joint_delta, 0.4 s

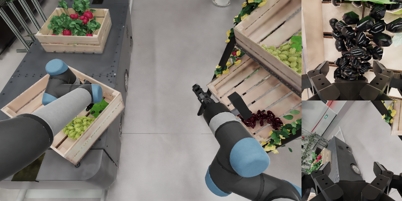R joints -202 -105 142 -192 -64 40, 504 -192 323, 92 11 -39, -23 -64 -73, 85. L joints -181 -57 94 -136 -94 117, 681 357 51, 15 -8 -98, -87 46 -17, 85. Camera 148 -9 800, 57 0 -82, 0 -100 0

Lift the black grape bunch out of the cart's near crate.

R499502500495499504500 L499514508479500499460
